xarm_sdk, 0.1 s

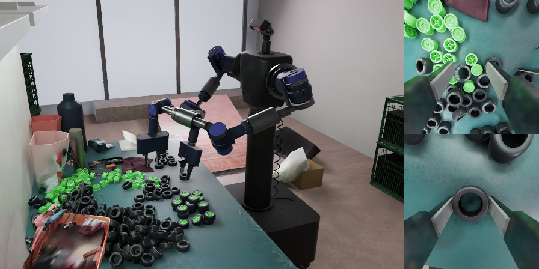R 432 84 26, 25 6 -97, 26 -97 1, 52. L 594 53 109, 2 -22 -98, -100 -9 -1, 49. Camera 938 1739 885, -32 -88 -34, -94 34 0
right.set_servo_cartesian([431.9, 84.4, 26.2, 179.5, -14.9, 15.2])
right.set_gripper_position(489)
left.set_servo_cartesian([594.2, 52.5, 108.7, -179.7, -12.6, -84.8])
left.set_gripper_position(460)

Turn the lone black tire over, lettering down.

right.set_servo_cartesian([432.0, 84.3, 21.1, 179.5, -14.8, 15.5])
right.set_gripper_position(388)
left.set_servo_cartesian([593.0, 36.8, 86.8, -179.7, -13.0, -85.5])
left.set_gripper_position(457)
